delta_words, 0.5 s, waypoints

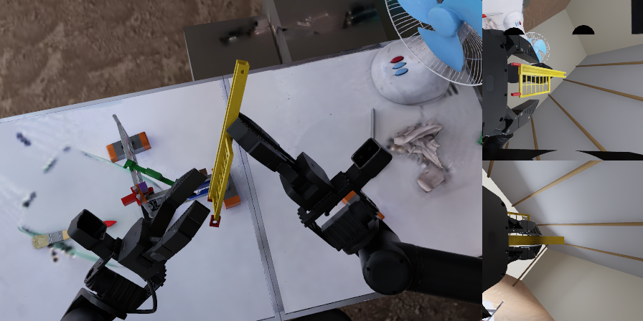R -5 688 300, -74 -53 43, -10 71 70, 26. L -52 719 218, 67 -48 57, 10 -70 -70, 98. Camera 1112, 0 94 34, 100 0 0

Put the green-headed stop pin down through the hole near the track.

R right 36 down 52 tipaway 25 cw 10 tipright 21 close 26 L left 38 down 53 near 28 cw 6 tipleft 24 open 1
